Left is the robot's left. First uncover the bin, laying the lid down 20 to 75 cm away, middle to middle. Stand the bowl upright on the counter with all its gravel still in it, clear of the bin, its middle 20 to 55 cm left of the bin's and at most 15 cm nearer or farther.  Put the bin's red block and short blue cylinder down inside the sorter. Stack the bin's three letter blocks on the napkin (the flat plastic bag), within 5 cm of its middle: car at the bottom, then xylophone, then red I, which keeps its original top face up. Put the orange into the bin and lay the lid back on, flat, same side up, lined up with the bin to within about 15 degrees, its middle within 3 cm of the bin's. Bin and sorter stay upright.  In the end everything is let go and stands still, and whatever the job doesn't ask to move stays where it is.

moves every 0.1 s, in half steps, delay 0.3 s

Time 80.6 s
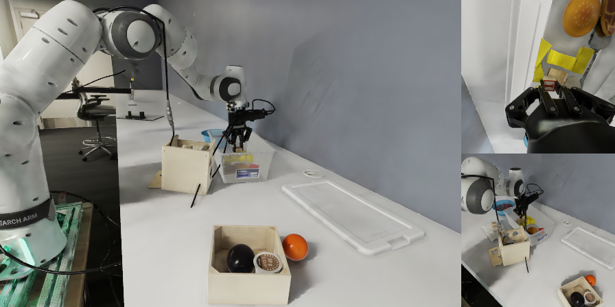C519 R512588510506600505409508458031e431484422

R474394484499508502490
R461362481497514503490
R425354475498524506490
R394360472498530509490
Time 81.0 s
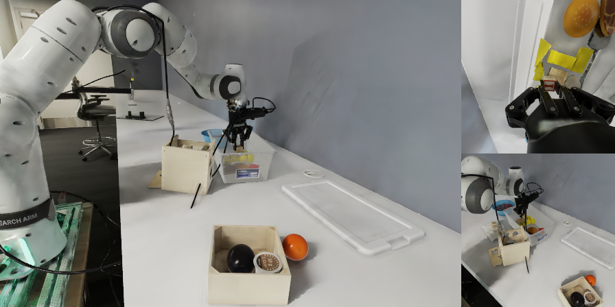C519 R513585510508600506409509459031e430483422

R375396470498532512490
R366428465498530512490
R370450460498530512490
R400472462497522510490
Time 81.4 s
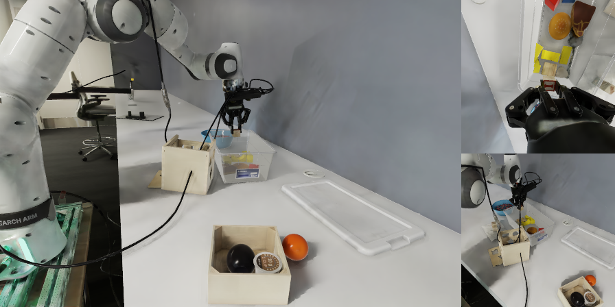C519 R505563510509600505405510470031e423473417

R400476462498522512490
R395478461498524512490
R384476462498526512490
R400478467500520510490
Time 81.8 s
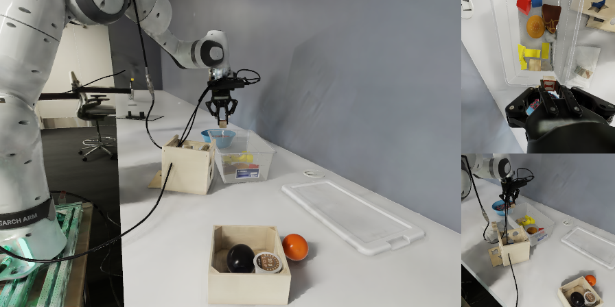C519 R493558508507600504402508481031e415466413

R396484466500520510490
R391490465501522508490
R381498465501526508490
R402498471502520507490
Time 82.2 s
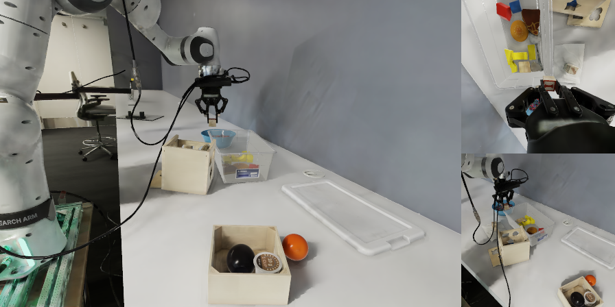C519 R482556506505600504401505491031e410462410

R412512475502516507490
R427524476502514507490
R434534477502514507490
R440534479501514506490
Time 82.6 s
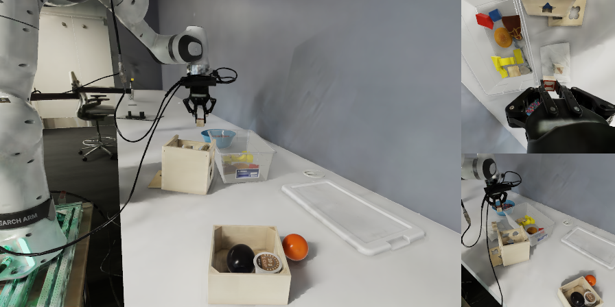C519 R471556504503600503400503501031e404458406

R444528483502512504490
R453516485502510504490
R460510485502506504490
R467508486502506504490
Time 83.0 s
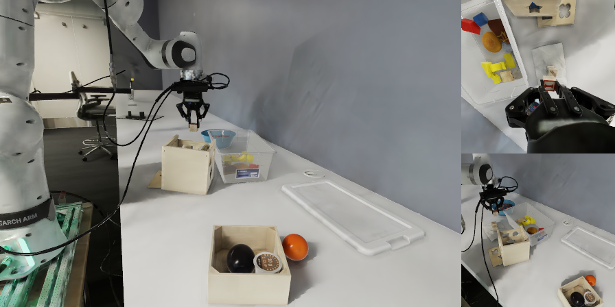C519 R464562502502600503400502507031e402457405

R470508489502506504490
R472510490502506504490
R474512491502504504490
R474512491502504504490
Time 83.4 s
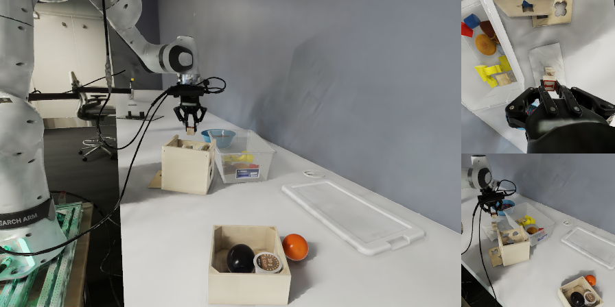C519 R462565501502600503401502510031e401457404

R475508493
R475502495
R477498497
R477496497
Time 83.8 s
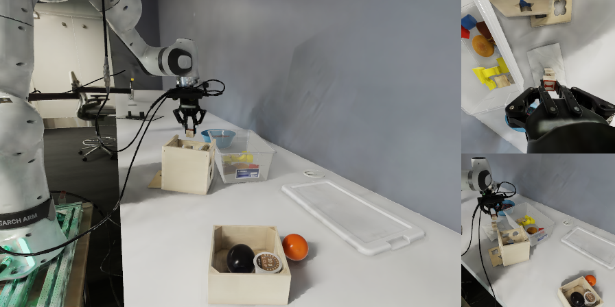C519 R461568501502600503401502511031e401457404

R477496497
R477496497
R481496495
R485496493
R491496492
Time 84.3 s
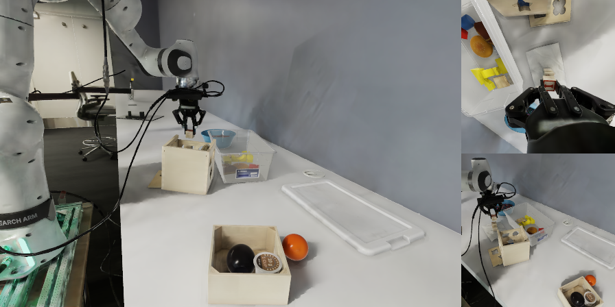C519 R460568501501600503401501512031e401457404

R495496493
R498498496
hold
hold
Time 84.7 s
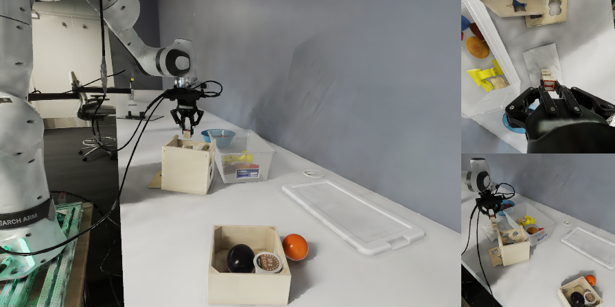C519 R458568500500600504401500513031e401456404

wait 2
R503510505
R503518505
R504524508501500498490
R505528509
R505530512
R507530511
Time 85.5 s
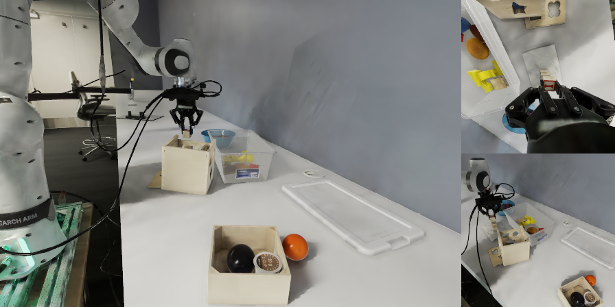C519 R458568500500600504401500513031e400456403

R507530511
R507524511
R507518511
R507512511
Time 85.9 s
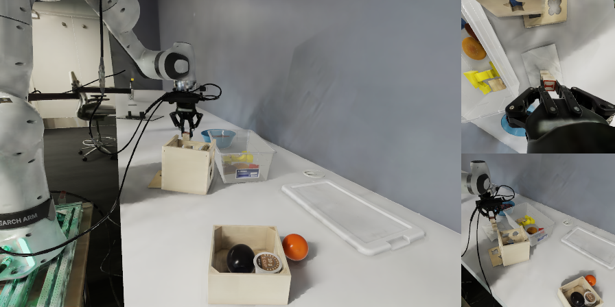C519 R458571500500600504401500513031e401456404

R508510509
R506508508
R506506505
R506502505
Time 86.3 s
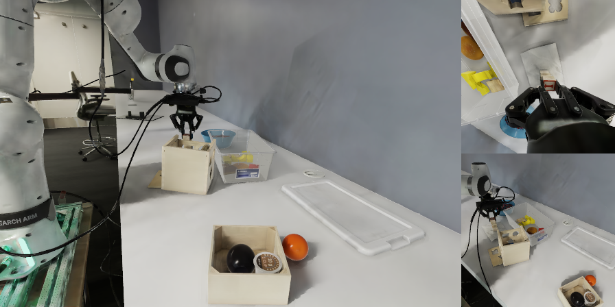C519 R458573500500600504401500513031e401457405

R505500504
R505498504
R503498503
hold
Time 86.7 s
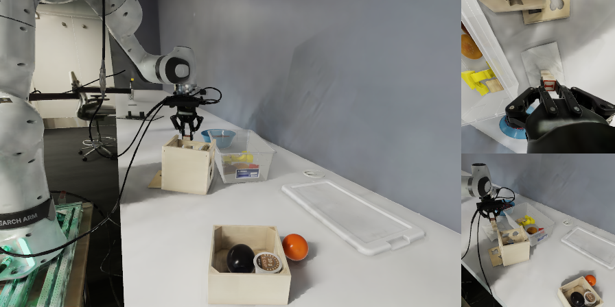C519 R458574501501600505401500513031e402457405

hold
hold
hold
R498502499
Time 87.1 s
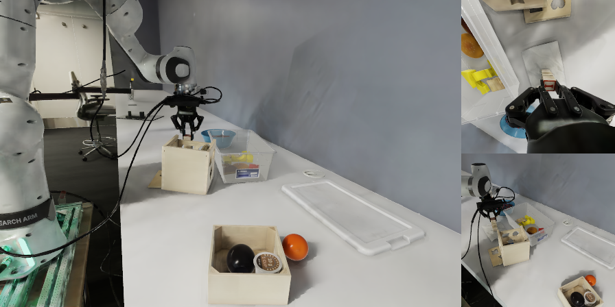C519 R459574501501600505401501513031e402457406

R498504499
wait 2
R501502498498500499514
R501502498498500499506
R500502500500500500515
R500500500500500500508
R501482498500500500506
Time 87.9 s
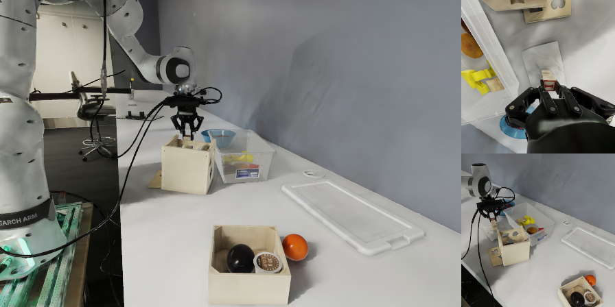C519 R459574501502600504401501513034e402458406

R500464497
R511436486500508500494
R520414472497514500494
R541418453496522502495
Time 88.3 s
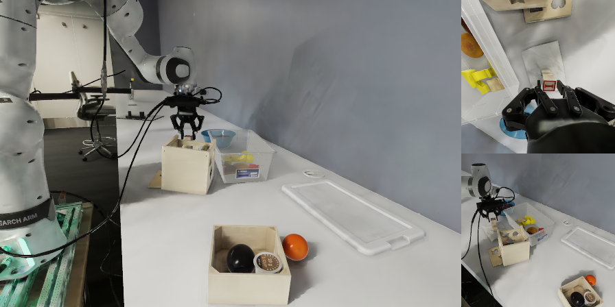C519 R459574502502600504401501513046e402457406

R558434439496528502500
R567454431496532502500
R571474426495536503500
R570486428493540505500
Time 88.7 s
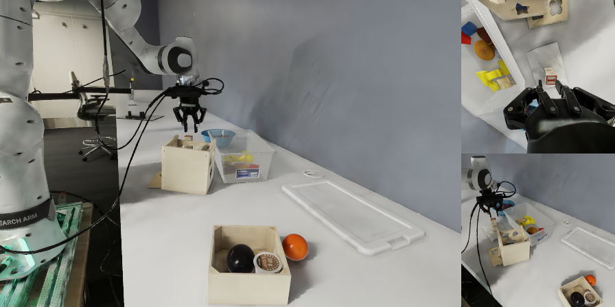C519 R463565500503600503402502520039e401456404

R557490440495534503500
R558492445495536503500
R561496444495540503500
R551498454495534503500
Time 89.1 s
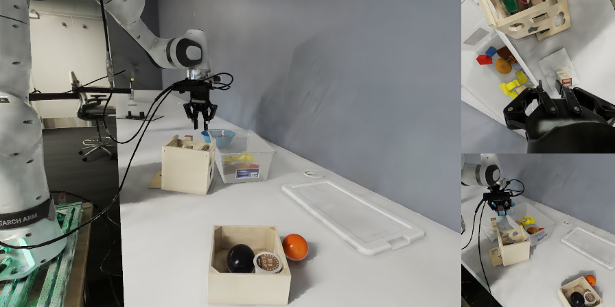C519 R475561490503600500407503537039e402456401

R559502450495536503500
R563504448492540504500
R553504458495532503500
R558506454495534503500
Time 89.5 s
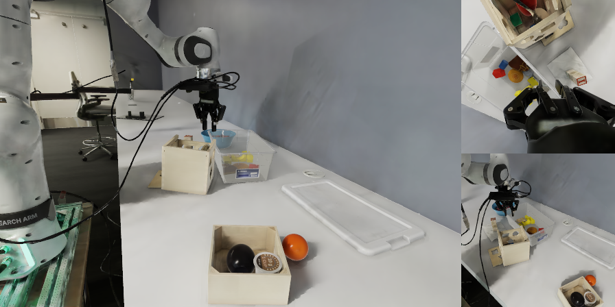C519 R483560482502600498416503554039e404456400

R562508450492538504500
R550508458495532503500
R555510455495534503500
R561514451495536503500
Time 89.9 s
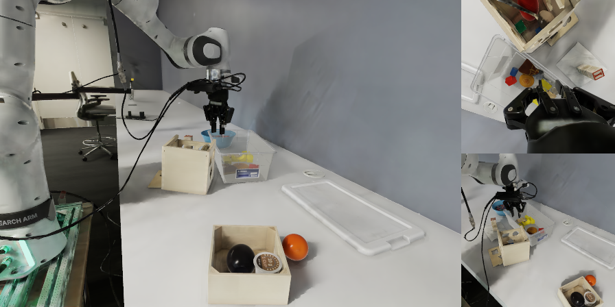C519 R492561476501600496427504568039e407457401

R551512457495532503500
R556520453493534505500
R559528450493536505500
R554528454495532503500
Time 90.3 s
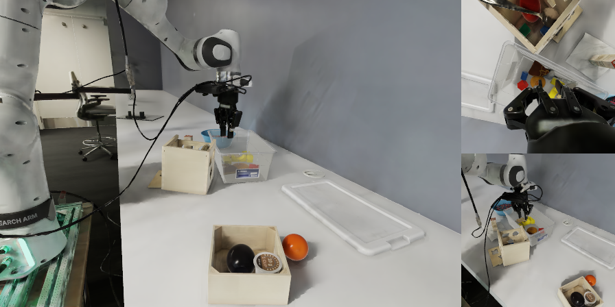C519 R500562469500600493441505580039e411459402

R548540457496530505500
R540544463496526505500
R533544470499524504500
R526540478499520504500
